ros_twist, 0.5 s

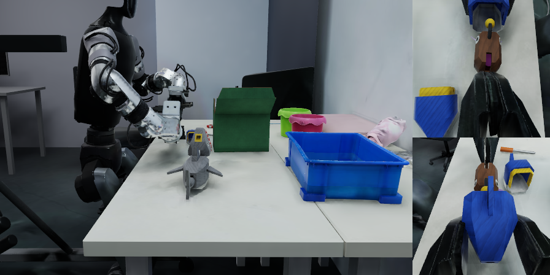R 180 -57 53, -5 95 -31, 100 5 -3, 41. L 180 34 72, 2 -68 -73, -100 -4 1, 4. Camera 307 -1138 272, -2 98 -20, 100 2 0

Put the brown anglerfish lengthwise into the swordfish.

right_twist: {linear: {x: 0.000, y: 0.000, z: 0.000}, angular: {x: 0.00, y: 0.00, z: 0.00}}
right_gripper: {position: 0.028}
left_twist: {linear: {x: -0.005, y: -0.056, z: -0.007}, angular: {x: 0.01, y: 0.00, z: 0.06}}
left_gripper: {position: 0.000}
